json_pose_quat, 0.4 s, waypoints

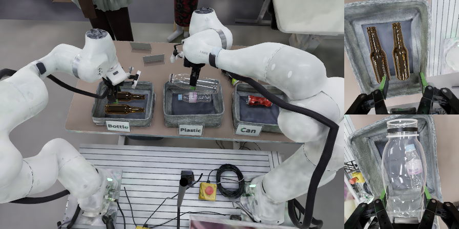R 425 -45 163, -24 2 -97, 95 -20 -23, 70. L 347 306 153, -11 0 -99, -99 1 11, 66. Camera -178 29 1046, 44 2 -90, 4 -100 0
{"right": {"position": [0.425, -0.045, 0.163], "rotation": [0.081, -0.770, -0.627, 0.087], "gripper": 0.070}, "left": {"position": [0.347, 0.306, 0.153], "rotation": [0.036, 0.703, -0.709, -0.038], "gripper": 0.066}}

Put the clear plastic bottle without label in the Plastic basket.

{"right": {"position": [0.349, -0.053, 0.163], "rotation": [0.112, -0.684, -0.712, 0.115], "gripper": 0.050}}
